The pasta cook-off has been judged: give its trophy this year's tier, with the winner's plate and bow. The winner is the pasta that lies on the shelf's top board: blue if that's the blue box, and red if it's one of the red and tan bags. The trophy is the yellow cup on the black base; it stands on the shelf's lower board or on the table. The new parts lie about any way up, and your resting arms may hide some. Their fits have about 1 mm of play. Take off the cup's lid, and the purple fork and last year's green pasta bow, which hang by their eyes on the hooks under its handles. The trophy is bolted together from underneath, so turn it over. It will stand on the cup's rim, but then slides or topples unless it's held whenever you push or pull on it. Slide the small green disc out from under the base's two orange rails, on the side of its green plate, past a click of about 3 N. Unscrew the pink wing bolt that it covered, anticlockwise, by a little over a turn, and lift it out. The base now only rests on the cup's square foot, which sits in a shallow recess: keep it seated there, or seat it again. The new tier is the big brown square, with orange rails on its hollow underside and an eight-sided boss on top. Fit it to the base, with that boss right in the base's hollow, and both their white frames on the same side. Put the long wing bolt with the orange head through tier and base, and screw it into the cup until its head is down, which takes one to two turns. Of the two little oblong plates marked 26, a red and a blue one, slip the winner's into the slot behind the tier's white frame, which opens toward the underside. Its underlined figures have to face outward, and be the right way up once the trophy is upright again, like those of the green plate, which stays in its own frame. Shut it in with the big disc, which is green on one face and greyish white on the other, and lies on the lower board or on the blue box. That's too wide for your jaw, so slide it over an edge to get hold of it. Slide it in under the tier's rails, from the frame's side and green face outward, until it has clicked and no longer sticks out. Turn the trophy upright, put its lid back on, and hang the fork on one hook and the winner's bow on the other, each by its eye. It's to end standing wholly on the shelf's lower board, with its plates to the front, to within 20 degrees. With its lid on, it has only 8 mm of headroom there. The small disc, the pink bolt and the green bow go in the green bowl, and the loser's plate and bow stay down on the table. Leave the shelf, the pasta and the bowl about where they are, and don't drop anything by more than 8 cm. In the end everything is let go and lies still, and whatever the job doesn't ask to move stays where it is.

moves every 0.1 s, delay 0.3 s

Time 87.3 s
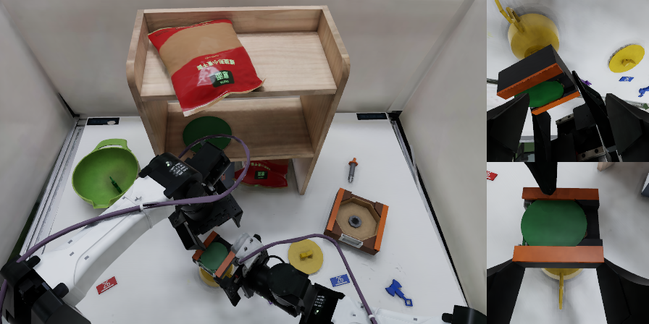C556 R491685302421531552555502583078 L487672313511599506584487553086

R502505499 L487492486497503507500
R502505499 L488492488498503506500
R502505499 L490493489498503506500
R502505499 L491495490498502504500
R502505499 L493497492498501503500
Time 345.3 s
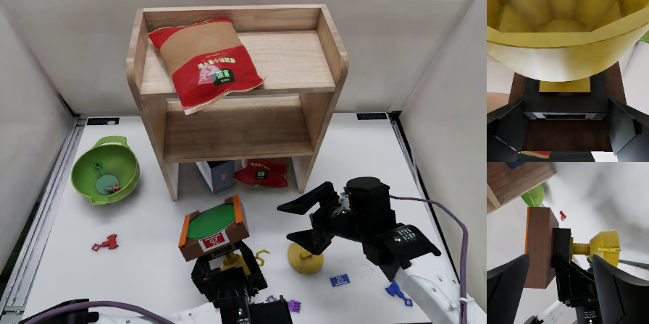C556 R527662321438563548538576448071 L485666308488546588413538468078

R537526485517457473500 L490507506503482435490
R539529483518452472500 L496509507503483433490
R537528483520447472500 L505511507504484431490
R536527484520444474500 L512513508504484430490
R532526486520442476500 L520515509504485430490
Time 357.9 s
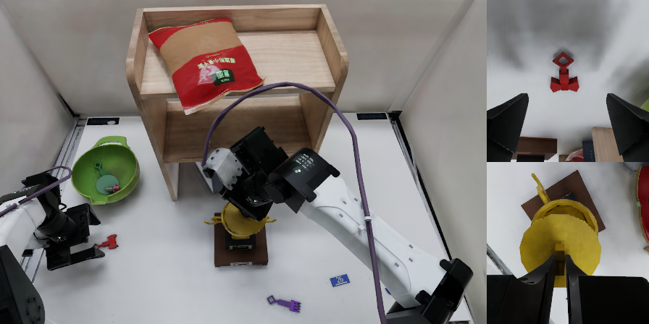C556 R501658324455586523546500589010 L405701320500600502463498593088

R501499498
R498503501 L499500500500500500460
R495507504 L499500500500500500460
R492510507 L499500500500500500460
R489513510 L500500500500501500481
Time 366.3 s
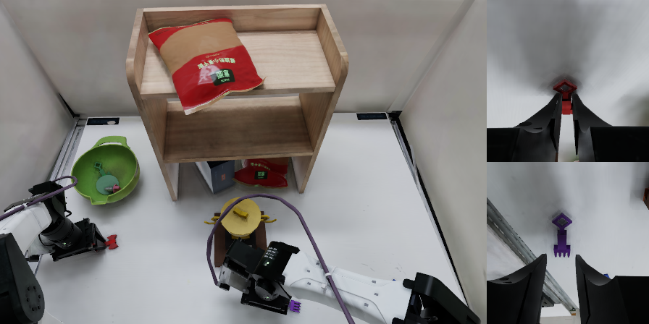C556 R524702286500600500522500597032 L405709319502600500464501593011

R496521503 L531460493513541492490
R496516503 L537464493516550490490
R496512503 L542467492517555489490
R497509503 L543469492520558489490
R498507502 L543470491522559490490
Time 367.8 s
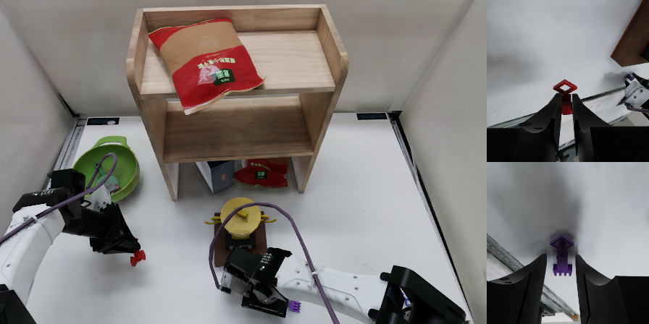C556 R524710286501600499523501597032 L438686312548586518584449519011

L540473516546550487490
L541471519548549485490
L542470522549547484490
L543468523550545483490
L542469524547541483490
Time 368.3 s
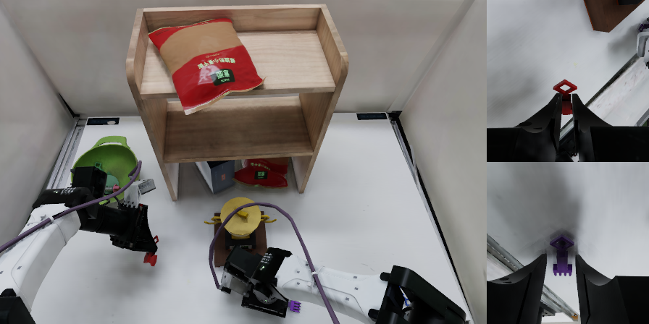C556 R524710286501600499523501597032 L450683312567573513569446451011

L540471524544537483490
L537474524540532484490
L534475523537529484490
L532478520532524485490
L530480518528520486490
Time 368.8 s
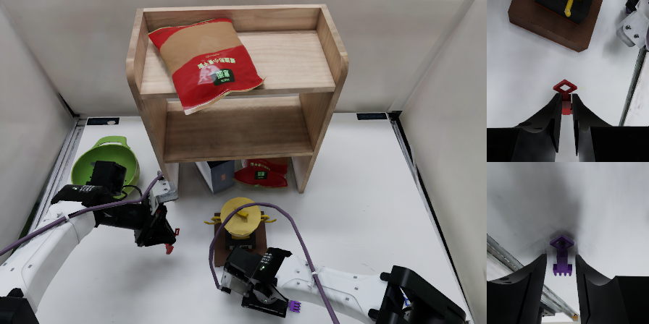C556 R524710286501600499523501597032 L462679318581558508529472408011

L527486514521514489490
L525491511515509491490
L519492508510506492490
L513493504506504493490
L509492501503503494490
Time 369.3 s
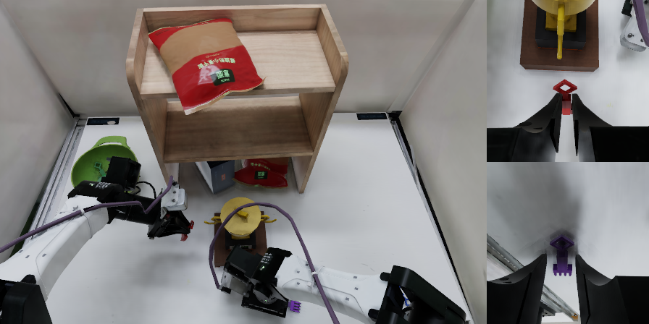C556 R524710286501600499523501597032 L470678323587550504507496400011

L507492500502502494490
L507492498501502494490
L507492498501502494490
L506493498500502495490
L505494498500502496490
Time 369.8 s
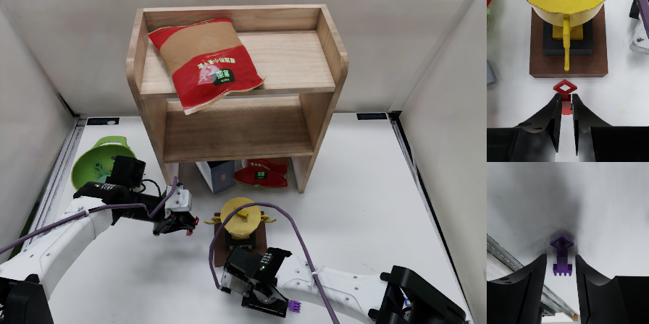C556 R524710286501600499523501597032 L472678324587549505506501400011

L503496498
L502497499
hold
hold
hold
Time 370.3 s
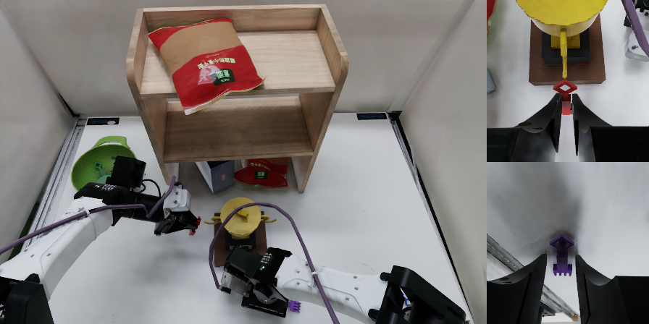C556 R524710286501600499523501597032 L474676324590544504504501400011

hold
R499500500500500500468
R500500500500500500468
R500500500500500500479
R500500499500500500489
R500500499500500500489
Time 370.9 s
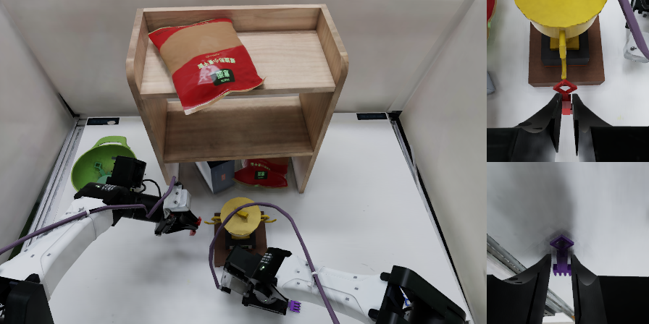C556 R524710286501600499523500597016 L474676324590544503504501400011

R500500499500500500489
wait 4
R501488500
R501476500
R507464501501499506490
R513456502501497512490
R524448511502493524490
R532445521502489534490
R530449535502484543490
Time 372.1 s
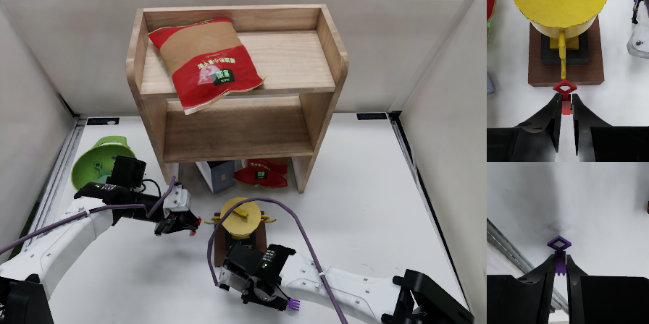C556 R523701287495600503523498597011 L474676324590544503504500400011

R520453545503479549490
R501464553504474551490
R485469559506470553490
R470474558508471550490
R465478553508475546490
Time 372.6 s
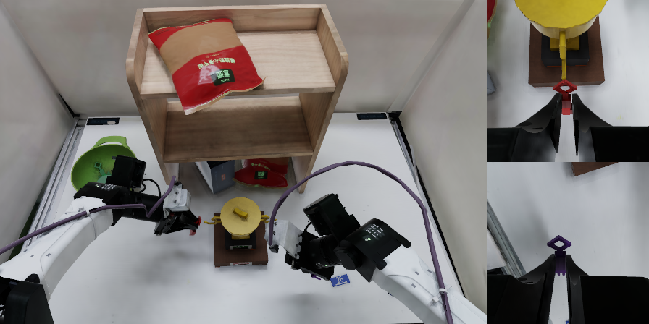C556 R538680305449585510522502598011 L474676324590544503504500400011

R466485538507481536490
R469489528507486529490
R473495516506491520490
R477501509504494515490
R482502505502496511490
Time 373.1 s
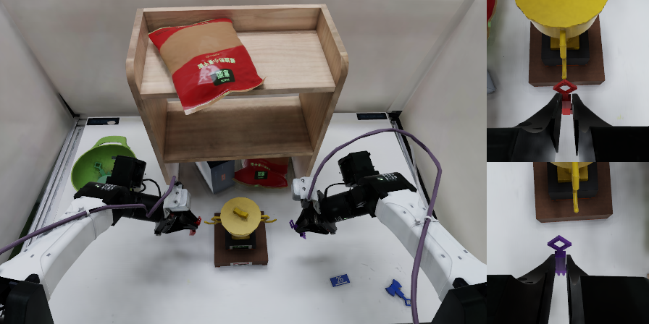C556 R530676324417556497498503600011 L474676324590544504504501400011

R487504501499497509490
R490506497496498507490
R492506496495498506490
R493507495495498505490
R493507494495498505490
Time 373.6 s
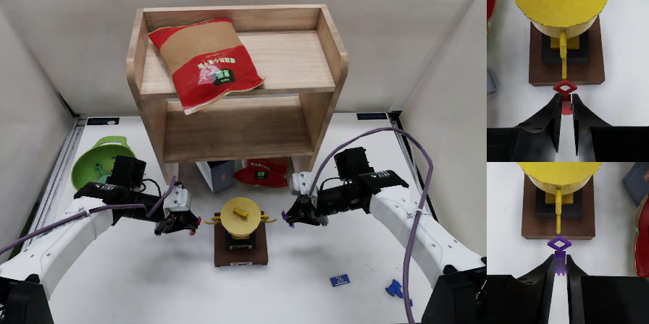C556 R527674328413549498495495600011 L474676324590544504504501400011

R494507495495498505490
R496504496496499504490
R498500499498499503490
R499498499
hold
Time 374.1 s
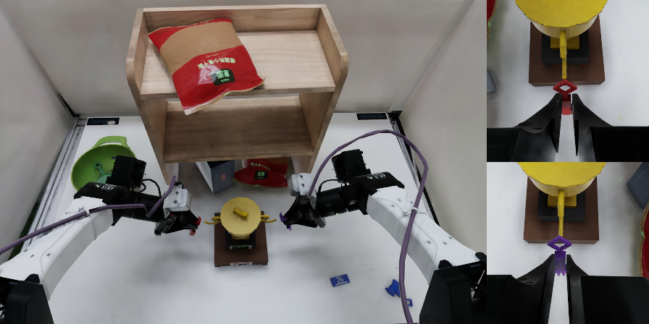C556 R526676327411546496494498600011 L474676324590544504504501400011

hold
hold
hold
L503501501501499500490
L505502501
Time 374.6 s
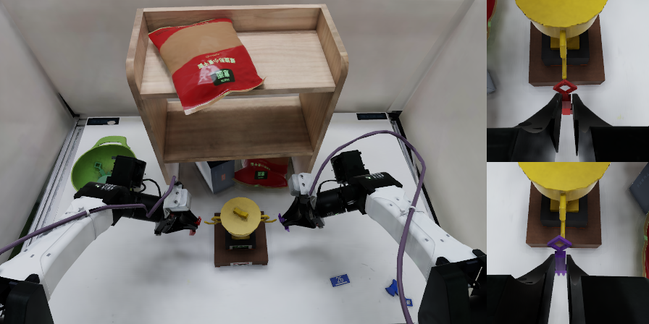C556 R525676326410544494493500600011 L474676324590544504504501400011

L506503501
L506505500
L505508499500498500490
L503508498
L501508496
L500506496
L500505496
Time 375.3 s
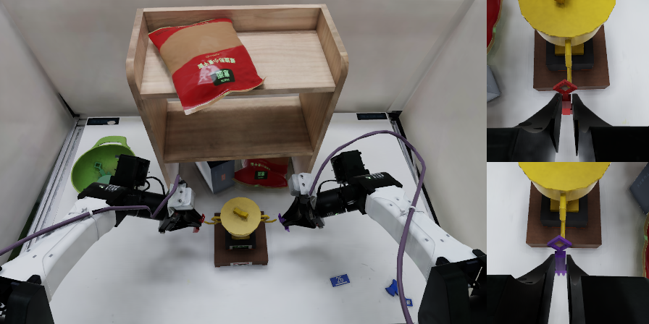C556 R525676326410544494493500600011 L476676325590544505504503400011

L499505495
L499505495
L499504495
L500502497
hold
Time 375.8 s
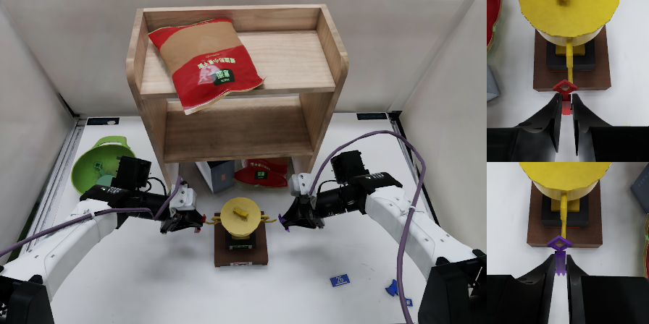C556 R525676326410544494493500600011 L476677325590544505505502400011

hold
hold
hold
hold
L501502500
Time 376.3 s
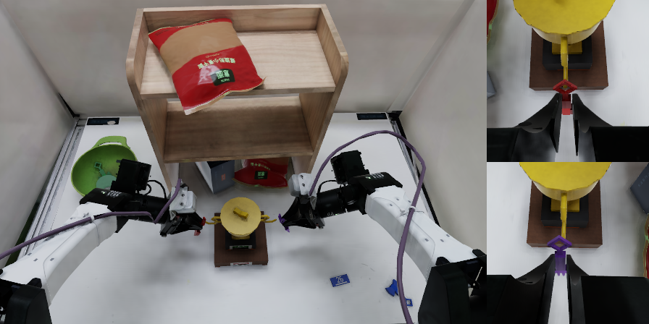C556 R525676326410544494493500600011 L476678324590544506505502400011

L502503500
L503505500
L503505500
L503506501
L503506502
L502505502
L501504502
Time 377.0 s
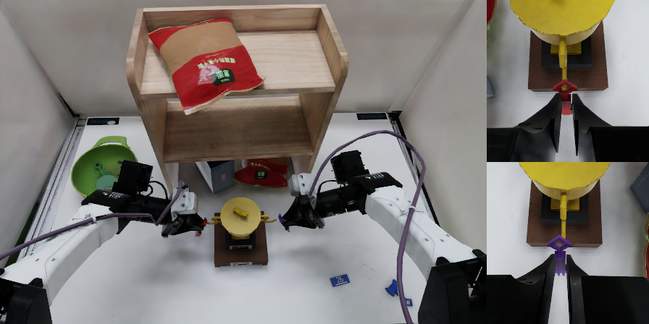C556 R525676326411544494493500600011 L477679324590544506505502400011

L501504501
L500504501
L500504500
L500504500
L500504500
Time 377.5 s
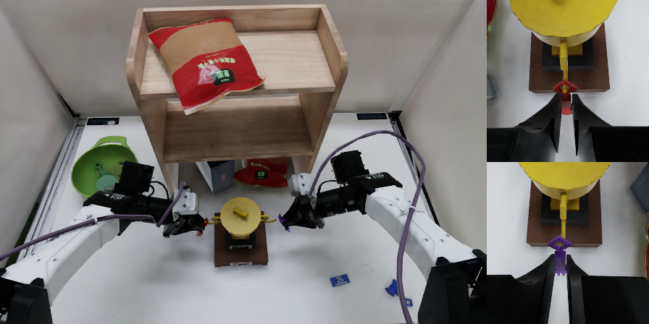C556 R525676326411544494493500600011 L478679324590544506505503400011

L500503500
hold
hold
hold
hold
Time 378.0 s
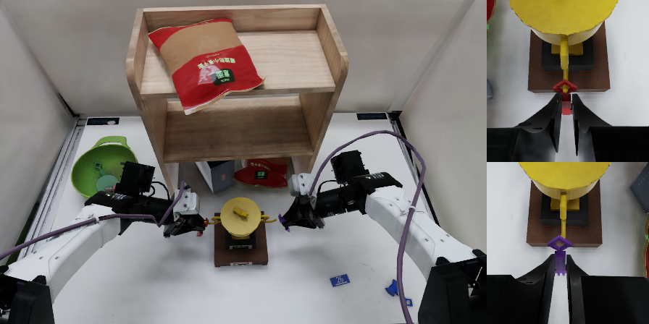C556 R525676326411544494493500600011 L478680324590544506505502400011

L501501500499500500490
L502503500
L503504500498500500490
L503505500498499500490
L502504500
L501503500
L502501501500500497490
L504500501500500494490
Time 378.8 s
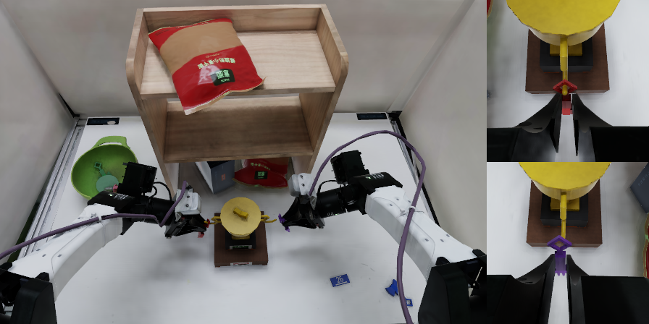C556 R525676326411544494493500600011 L479681324590544505506500400011

L505500501500501491490
L506499500500501489490
L505499500500501491490
L503499499499501494490
L501499499498501496490
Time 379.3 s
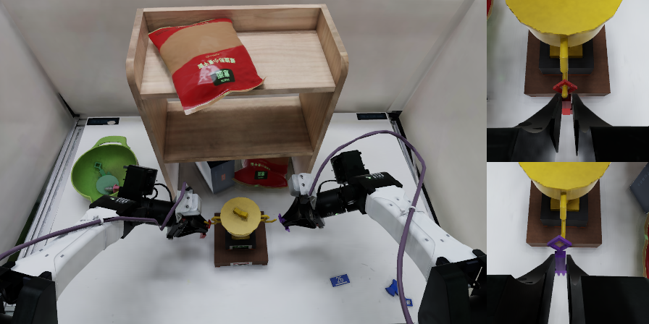C556 R525676326411544494493500600011 L480682324592540505506500400011

L500499499498501497490
hold
L499499498
L499499498
L499499499
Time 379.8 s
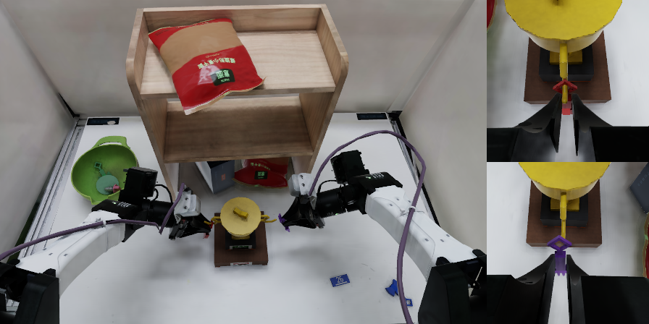C556 R525676326411544494493500600011 L481682324593536505505500400011

hold
hold
hold
hold
R499502502500500499490
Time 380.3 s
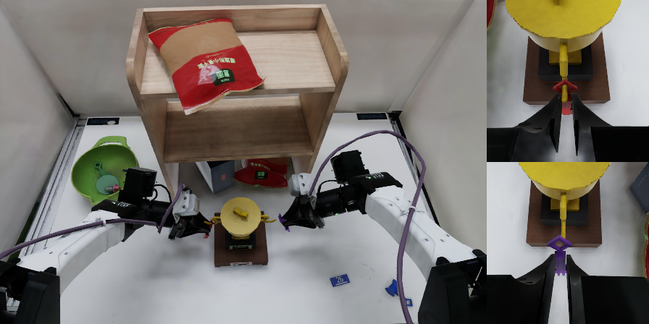C556 R525676326411544494493500600011 L481682324594534504505499400011

R498505503
R498506503499501498490
R496509502
R495511502
R496510501
R498510500
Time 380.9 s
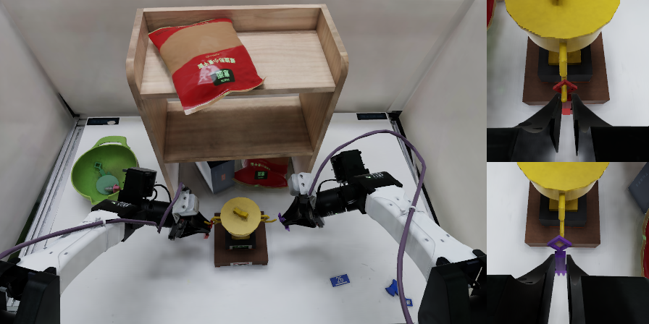C556 R525676327411545495493499600011 L481682324594534504505499400011

R500510499497501499490
R501511498497501499490
R501511498497501499490
R501511497497500499490
R501509497497500499490
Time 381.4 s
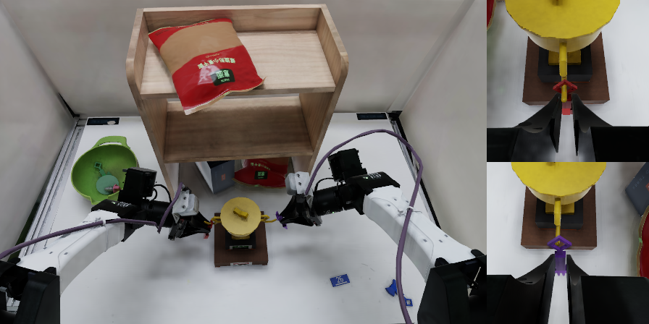C556 R523676328411545496494497600011 L481682324594534504505499400011

R500506498
R500504499
R500502499
hold
hold
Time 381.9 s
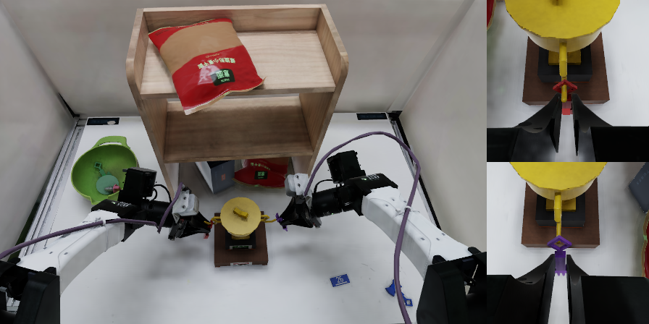C556 R524678327411546495494499600011 L481682324594534504505499400011

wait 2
R499501499
R497503499
R496504499
R496505500
R496505501500501499490
R496505502
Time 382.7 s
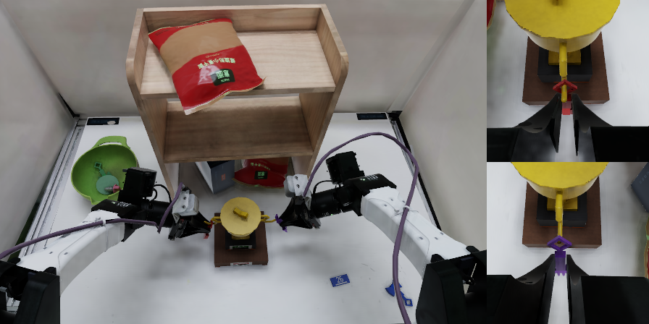C556 R523679327411546494493500600011 L481682324594534504505499400011

R497504502
R499502502
hold
hold
hold
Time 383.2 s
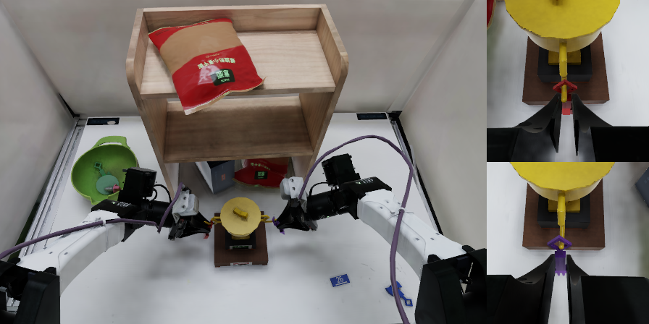C556 R522681326412547494494501600011 L481682324594534504505499400011

R499502502
R498504502
R497505502
R497506502
R498504502
R499502502
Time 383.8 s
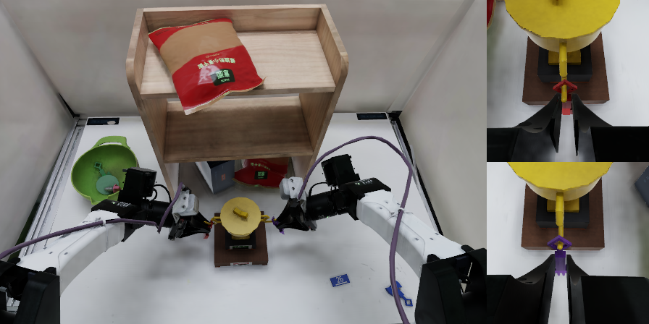C556 R521682327412547495494501600011 L481682324594534504505499400011

R498501502501500503490
R496501501500500506490
R494501500500500509490
R493499500500500511490
R495499500499500509490
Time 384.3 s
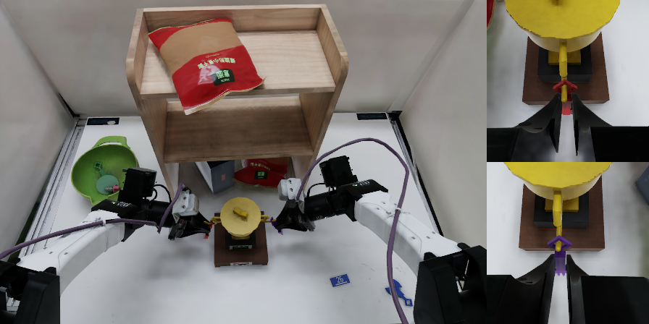C556 R521683327411546495494500600011 L481682324594534504505499400011

R497499499499500505490
R499499499498500503490
hold
hold
R500499499499499502540 L500499500501500500519
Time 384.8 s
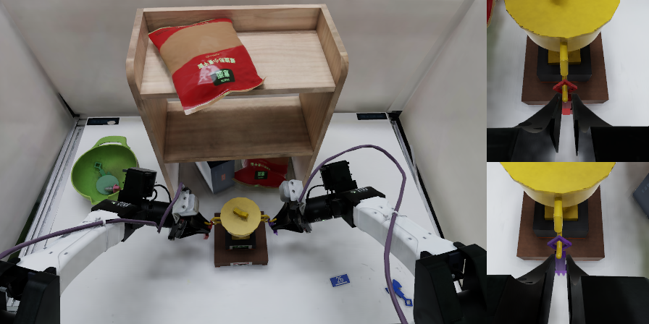C556 R519683327408539495494499600011 L481682324594534504505499400011

R500499499499499501540 L500499500501500500519
R501499499500500501540 L500499500501500500518
R501497500500500501540
R501497500501500501537 L501499502
R500496501501500501525 L501499502
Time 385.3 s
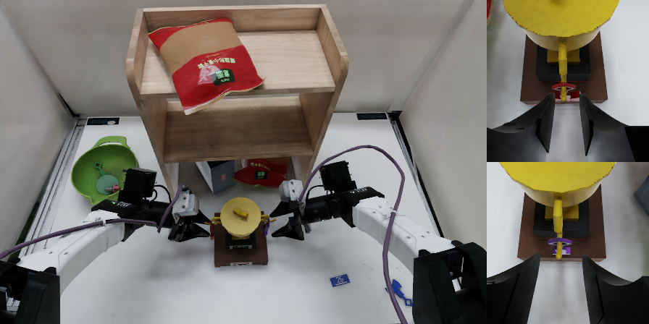C556 R518684327408538494494501600051 L481682323594535503505498400029

R500496500 L501499502
R499497500 L501499502
R500497500 L501499502
R500497500 L500499501
R509494501 L492496500
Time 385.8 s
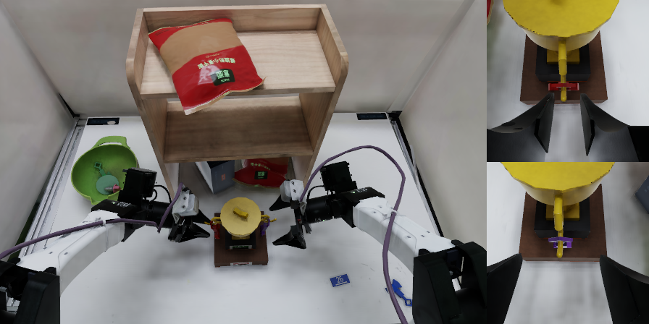C556 R519684326407537494494501600088 L481682324594534504505498400029

R519490501 L484494499
R526486500501501500500 L476491498
R528481500503502500500 L472488498
R516479487505513502500 L471486495
R505477475506524505500 L470487490499502498500
